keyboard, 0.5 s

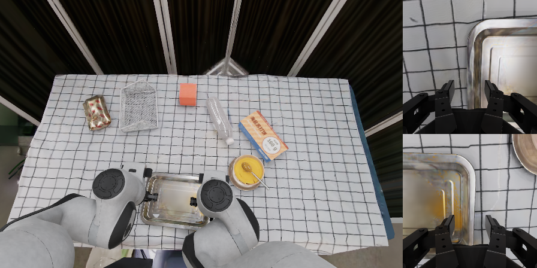R 42 805 48, 1 100 0, 100 -1 -9, 46. L -200 816 75, -1 100 0, 99 1 -12, 46. Camera 855, 1 93 37, 100 -1 0

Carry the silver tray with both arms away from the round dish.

R> f10 x1 L> f7 x1
